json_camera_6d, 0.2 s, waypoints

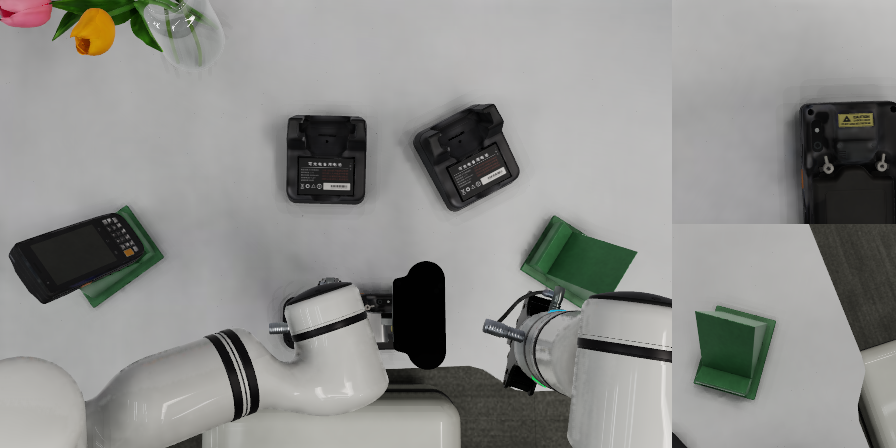R 179 115 673, 8 13 99, -28 95 -10, 0. L -6 114 819, -1 10 99, 2 99 -10, 60. Camera 878, 0 -10 -99
{"right": {"position": [0.179, 0.115, 0.673], "rotation": [0.956, 0.273, -0.110, -0.284, 0.954, -0.100], "gripper": 0.000}, "left": {"position": [-0.006, 0.114, 0.819], "rotation": [1.000, -0.016, 0.008, 0.016, 0.995, -0.102], "gripper": 0.060}}

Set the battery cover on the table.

{"right": {"position": [0.180, 0.115, 0.673], "rotation": [0.955, 0.274, -0.111, -0.284, 0.953, -0.100], "gripper": 0.000}, "left": {"position": [-0.006, 0.115, 0.822], "rotation": [1.000, -0.013, 0.009, 0.014, 0.995, -0.101], "gripper": 0.061}}
